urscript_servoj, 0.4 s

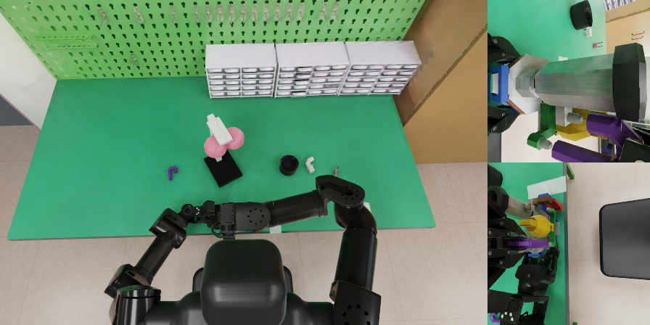R joints -78 -21 103 -119 32 12 83, 331 43 173, 26 0 -97, 0 100 0, 14. L joints -9 28 -35 -76 8 -8 -58, 378 35 24, 3 -91 -41, -100 -3 -1, 56. Camera 28 -7 1248, 45 0 -89, 0 -100 0
servoj([-1.3561, -0.3615, 1.7918, -2.0777, 0.5519, 0.2124, 1.4479]) # right
rq_move(222) # right
servoj([-0.1560, 0.4915, -0.6067, -1.3292, 0.1315, -0.1337, -1.0206]) # left
rq_move(122) # left

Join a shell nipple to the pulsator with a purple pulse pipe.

servoj([-1.3437, -0.3584, 1.7981, -2.0607, 0.5564, 0.2136, 1.4370]) # right
rq_move(255) # right
servoj([-0.1561, 0.4912, -0.6067, -1.3284, 0.1319, -0.1346, -1.0208]) # left
rq_move(152) # left
